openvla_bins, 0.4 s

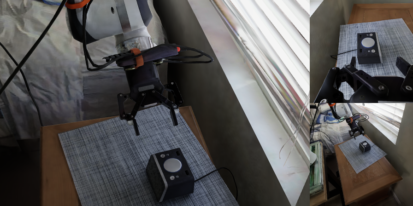R 5 65 928, 25 96 -13, -96 23 -17, 87. Camera 788, 0 -73 -69

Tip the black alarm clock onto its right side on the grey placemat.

127 131 135 122 121 131 255
